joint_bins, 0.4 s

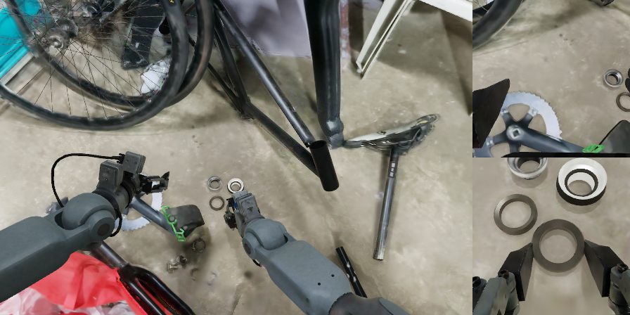R joints -34 76 -34 53 49 -20 14, 556 -25 17, 55 25 -80, 40 -91 -1, 47. L joints 27 -39 41 -92 -74 15 -27, 584 193 220, 72 -19 -67, -26 -97 0, 101. Camera 100 -45 1196, 47 2 -88, 4 -100 0

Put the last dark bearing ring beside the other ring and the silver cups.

128 129 128 127 129 127 128 154 128 128 128 128 128 128 128 255
